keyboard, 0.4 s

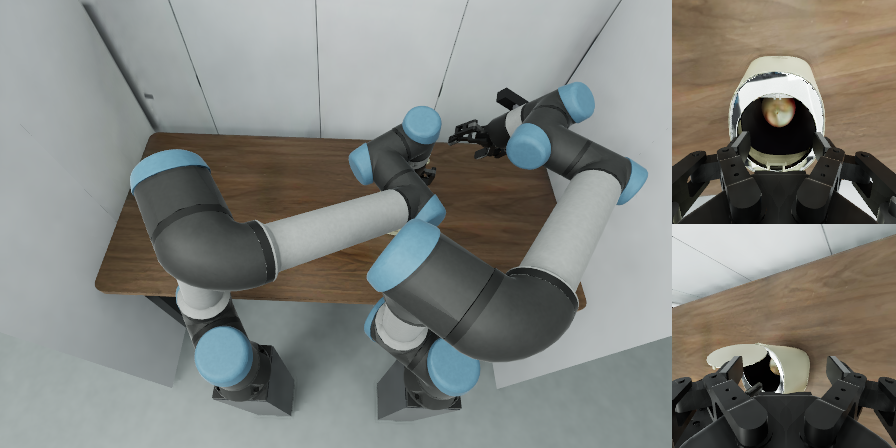R 338 741 650, -44 84 33, 87 48 -7, 85. L 192 826 606, 5 97 22, -98 0 22, 65. Camera 1010, 1 87 50, 100 -1 0

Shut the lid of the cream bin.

R> a97 f2 w18 L> a104 r12 w11 z8
